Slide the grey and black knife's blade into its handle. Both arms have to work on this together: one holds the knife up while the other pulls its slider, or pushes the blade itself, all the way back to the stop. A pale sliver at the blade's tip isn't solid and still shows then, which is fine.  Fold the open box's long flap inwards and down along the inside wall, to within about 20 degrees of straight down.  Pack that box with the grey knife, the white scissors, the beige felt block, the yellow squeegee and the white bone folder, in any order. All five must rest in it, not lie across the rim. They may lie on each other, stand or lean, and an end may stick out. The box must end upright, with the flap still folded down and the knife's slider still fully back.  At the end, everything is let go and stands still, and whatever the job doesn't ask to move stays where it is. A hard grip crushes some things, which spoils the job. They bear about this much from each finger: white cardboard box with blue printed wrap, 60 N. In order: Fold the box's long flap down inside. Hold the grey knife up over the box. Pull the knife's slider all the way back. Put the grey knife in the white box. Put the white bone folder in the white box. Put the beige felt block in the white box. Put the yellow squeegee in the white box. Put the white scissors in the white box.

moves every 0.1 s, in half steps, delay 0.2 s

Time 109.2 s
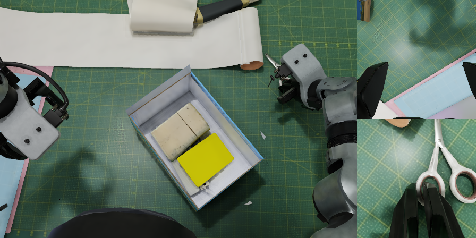C573 R556673320470585544583500556005e557614259 L448639285518597482433499426081e420590250

R490454493498496498495
R476444493500492500495
R459444482498484498495
R444444473496476498495
R423432459494466496495
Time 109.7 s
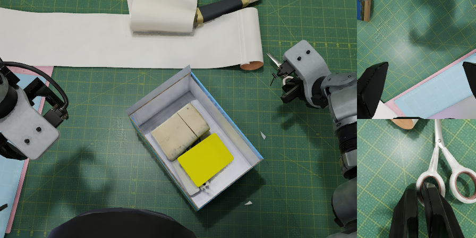C573 R555666317472587540581500558005e561610257 L448639285518597482433499426081e420590250

R411418449492460492495
R402412440491456491495
R398414434491454491495
R400426430489454487495
R399432428489452485495
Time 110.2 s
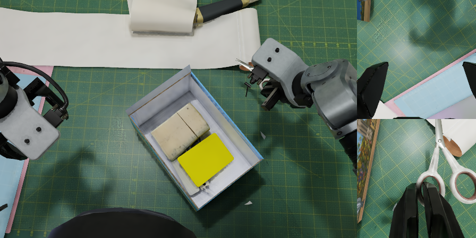C573 R537649307467591527561499579005e564601256 L448639285518597482433499426081e420590250

R399452426491452483495
R401466424491454481495
R412480433493460482495
R428484444495466482495
R454492463497478488495
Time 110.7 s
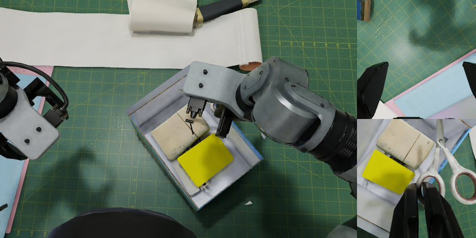C573 R513638292473596509527499596005e557594263 L448639285518597482433499426081e420590250

R466492474498484492495
R483494489500494496495
R490494497
R496494502
R496494504
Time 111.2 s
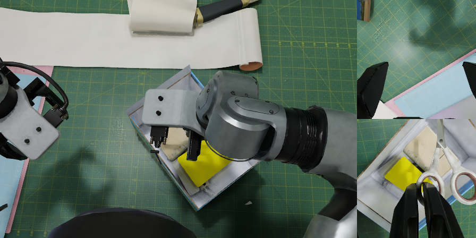C573 R507638286479598503516500599005e549592268 L448639285518597482433499426081e420590250

R496494504
R494494502
R494494502
R496494502
R498496502
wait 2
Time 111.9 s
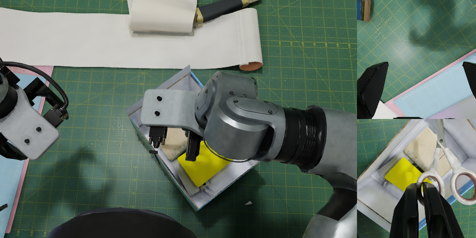C573 R506637286478598504516499599005e549592268 L448639285518597482433499426081e420590250

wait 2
R500522500
R500546500
R500580502500500502495
R498596508
R498590508
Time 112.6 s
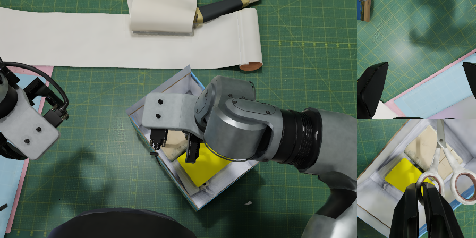C573 R506644286478598503517501599005e549596268 L448639285518597482433499426081e420590250

R498574508
R502554508e502520496
R500544506e502510498
R502528500
R500514498
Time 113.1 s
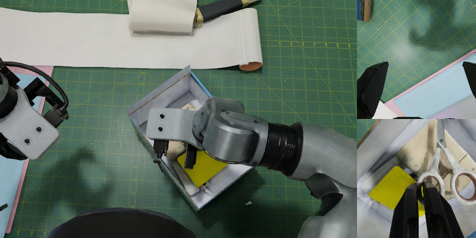C573 R506659287477597505516498599005e550606267 L448639285518597482433499426081e420590250

R502506496
R502506496
R502504496
R502504496
R502504496
R502504498
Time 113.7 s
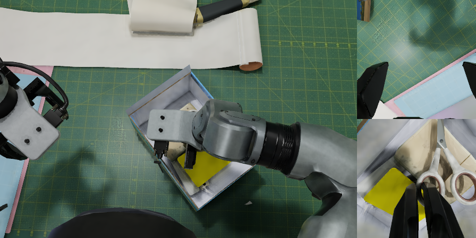C573 R506661287477597505516498599005e550606267 L448639285518597482433499426081e420590250

hold
hold
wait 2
R500500500500500502516
R500500500502500502516
R500500500502500500513
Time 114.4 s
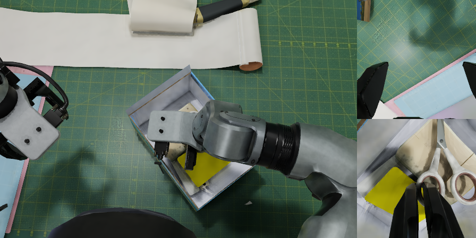C573 R506661287478597505516499599007e550606267 L448639285518597482433499426081e420590250

hold
hold
R498496500
hold
R500476500
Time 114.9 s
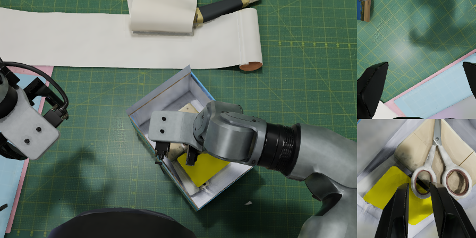C573 R506662287478597505516498599020e550606267 L448639285518597482433499426081e420590250

R500454500
R502430500
R502422496
R514432495
R522448493
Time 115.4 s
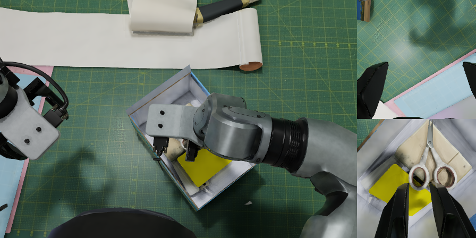C573 R506651288478597507516496599020e551600266 L448639285518597482433499426081e420590250

R540466494496502502500
R546478493e542460469
R556488495e548464461
R558498490494498502500
R583502489494498502540
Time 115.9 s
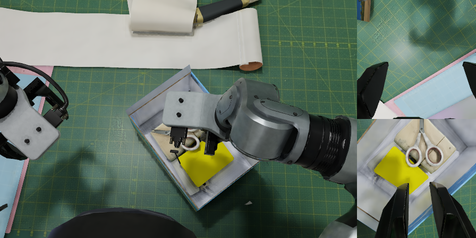C573 R515641288477597508518497598020e558591261 L448639285518597482433499426081e420590250

R610498493498496502540
R628496494498496500540
R630496494498494500528
R618496497498494500516
R604498498498496500505
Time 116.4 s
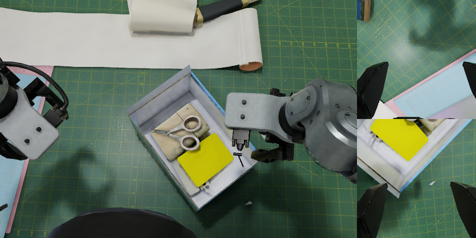C573 R538640286475597505518499598076e569586246 L448639285518597482433499426081e420590250

R574500500
R558500498
R532502498
R520504497
R512504497
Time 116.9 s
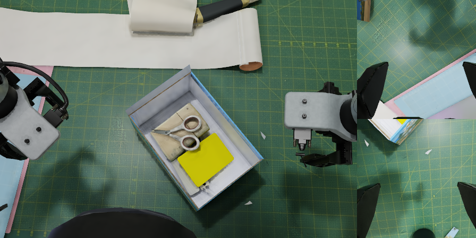C573 R553639285474596505515499599081e572585238 L448639285518597482433499426081e420590250

R510504497
R510504497
R510506497
R508504498
R506502498
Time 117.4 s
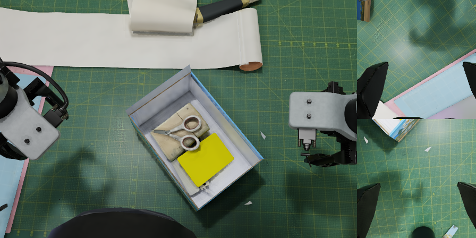C573 R554639285474596504515500599081e572585238 L448639285518597482433499426081e420590250

hold
hold
hold
hold
hold
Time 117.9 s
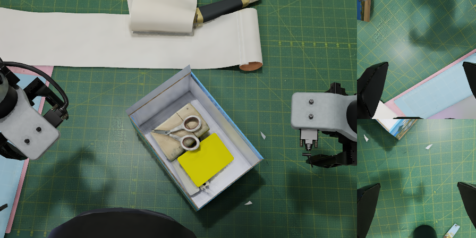C573 R554639285474597504516500599081e572585238 L448639285518597482433499426081e420590250

hold
hold
hold
hold
hold
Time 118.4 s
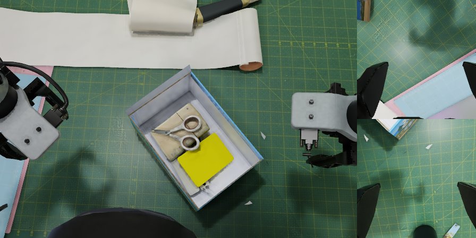C573 R554639285474597504516500599081e572585238 L448639285518597482433499426081e420590250

hold
hold
hold
hold
hold
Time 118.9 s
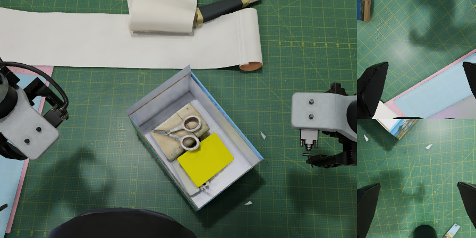C573 R554639285474597504516500599081e572585238 L448639285518597482433499426081e420590250

done
